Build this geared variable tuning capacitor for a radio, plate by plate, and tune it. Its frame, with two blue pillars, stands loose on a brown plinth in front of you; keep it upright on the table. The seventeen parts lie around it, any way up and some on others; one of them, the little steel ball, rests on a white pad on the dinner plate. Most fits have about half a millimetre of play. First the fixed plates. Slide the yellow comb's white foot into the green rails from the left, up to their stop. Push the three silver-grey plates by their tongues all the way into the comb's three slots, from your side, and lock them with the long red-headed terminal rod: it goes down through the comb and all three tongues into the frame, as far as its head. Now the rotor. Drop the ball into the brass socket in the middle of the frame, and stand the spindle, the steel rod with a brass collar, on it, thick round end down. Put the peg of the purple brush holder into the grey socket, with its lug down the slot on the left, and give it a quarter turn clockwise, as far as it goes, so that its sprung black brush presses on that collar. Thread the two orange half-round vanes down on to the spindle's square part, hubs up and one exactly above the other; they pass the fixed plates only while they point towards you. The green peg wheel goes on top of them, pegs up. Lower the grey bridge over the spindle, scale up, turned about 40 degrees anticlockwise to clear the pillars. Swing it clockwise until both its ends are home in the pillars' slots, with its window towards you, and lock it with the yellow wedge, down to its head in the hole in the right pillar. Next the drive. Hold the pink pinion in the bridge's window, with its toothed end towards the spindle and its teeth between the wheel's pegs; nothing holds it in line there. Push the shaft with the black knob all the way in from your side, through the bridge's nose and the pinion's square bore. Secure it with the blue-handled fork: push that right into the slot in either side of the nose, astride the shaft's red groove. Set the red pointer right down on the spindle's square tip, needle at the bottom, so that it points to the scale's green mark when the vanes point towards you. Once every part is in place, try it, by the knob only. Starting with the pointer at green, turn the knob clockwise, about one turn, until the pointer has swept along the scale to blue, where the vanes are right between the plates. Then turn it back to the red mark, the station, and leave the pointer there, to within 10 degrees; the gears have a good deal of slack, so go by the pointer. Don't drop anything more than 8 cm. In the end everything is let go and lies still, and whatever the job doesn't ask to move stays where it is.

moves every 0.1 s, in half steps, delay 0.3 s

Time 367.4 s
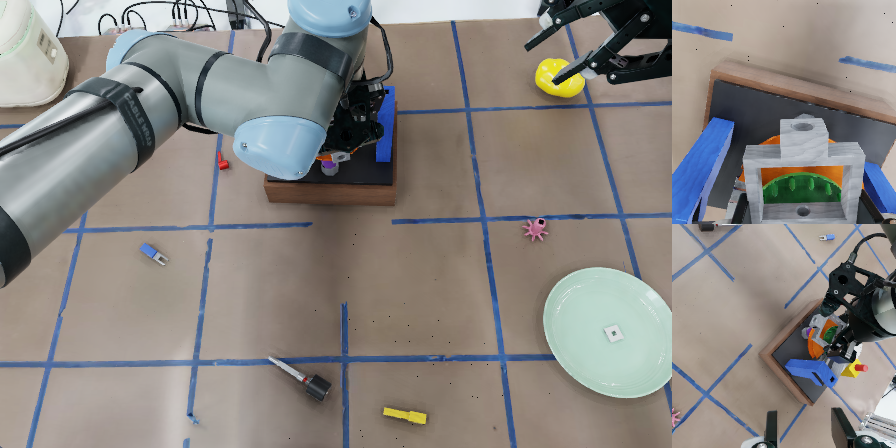C565 R545592335456588518435455561038 L491654363496597525402501479070

L492498498500526500490
L492498498500524500490
L492498498500526500490
L492498498500526500490
L492498496500526500490
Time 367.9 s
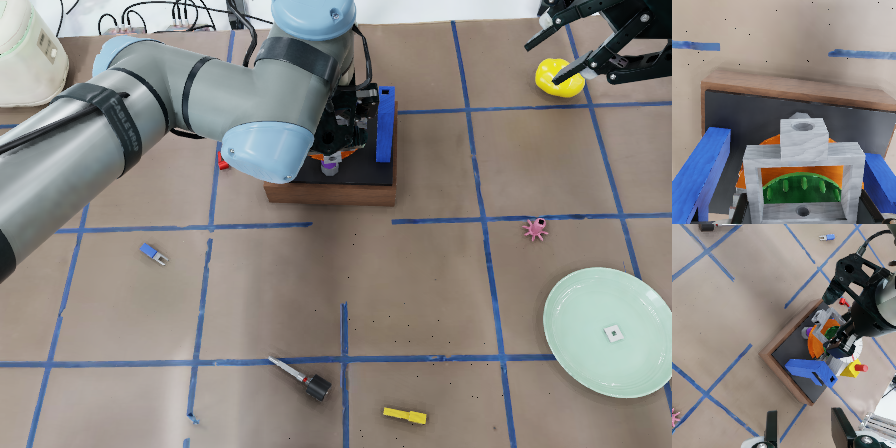C565 R545592335456588518435455561038 L490654363499597526400501493070

L500500500500500500490
L500500500500500500490
hold
hold
hold
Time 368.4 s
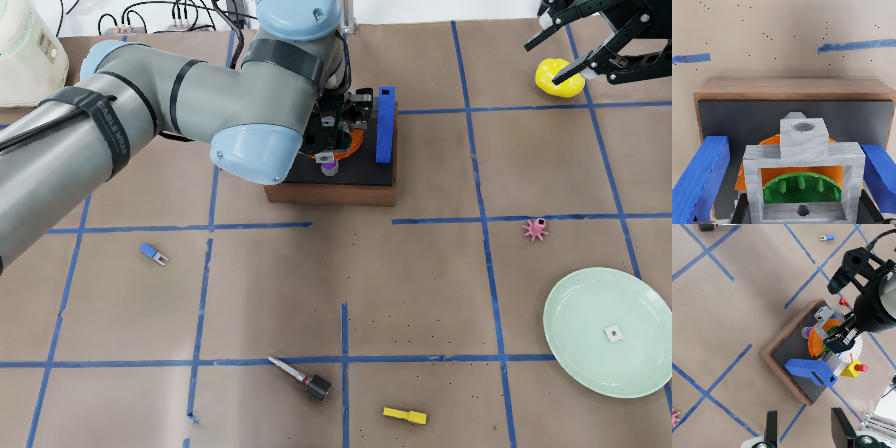C565 R545592335456588518435455561038 L489654363502597526400501504070

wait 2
L500500498498506500490
L498500496498514500490
L496500496496520500490
L496500496498518500490
L496500496498514500490
